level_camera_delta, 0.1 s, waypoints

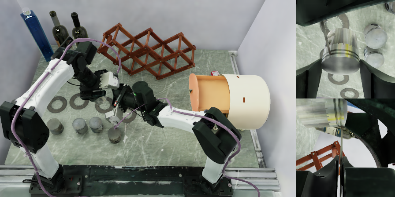R -117 738 503, -87 25 43, -30 -95 -5, 2. L -191 759 485, 35 93 8, -1 9 -100, 59. Camera 944, 4 85 52, 100 -4 0

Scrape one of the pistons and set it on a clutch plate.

R498503499499499500498 L499501502478444494459
